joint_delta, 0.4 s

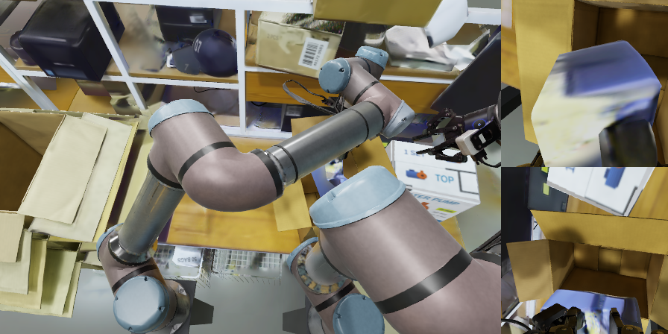R joints 35 -93 94 -72 -65 -164, 421 -419 488, 17 49 -85, -93 -19 -30, 33. L joints 38 -52 58 -74 -105 113, 447 -223 354, -44 12 -89, 26 -93 -25, 82. Camera -17 3 1090, 49 3 -87, 8 -100 1

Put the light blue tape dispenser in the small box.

R500500500500500500499 L488520474520511522460
